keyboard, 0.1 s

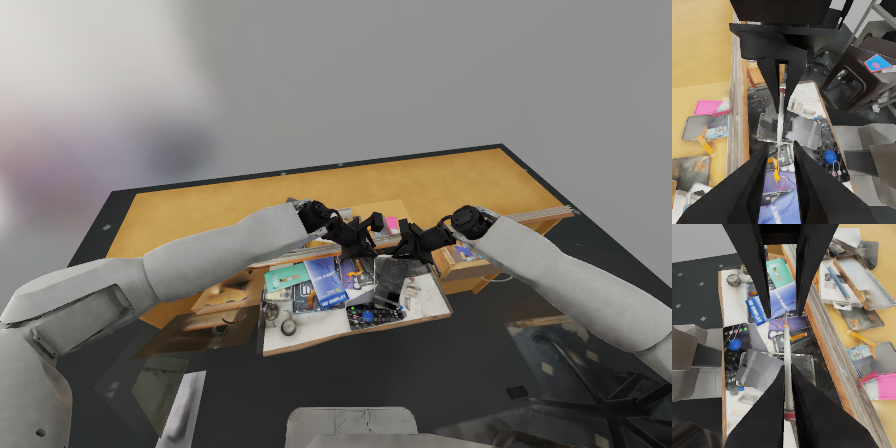R 173 582 361, -70 71 3, 4 0 100, 7. L 102 557 360, 75 67 0, 0 0 -100, 29. Base. Camera 727, 0 77 63, 100 0 0

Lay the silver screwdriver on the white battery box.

R> a1 f2 w2 x7
